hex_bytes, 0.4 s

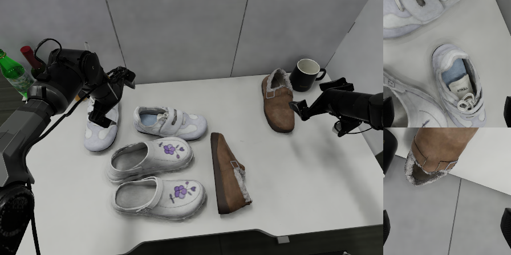R 333 522 435, -25 65 72, -87 17 -47, 101. L -189 498 393, 8 93 36, 44 -35 83, 101. Camera 712, 0 84 54, 100 0 0

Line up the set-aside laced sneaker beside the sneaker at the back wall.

84C8BC6217EB82658F0136349599DC8827F25C4010
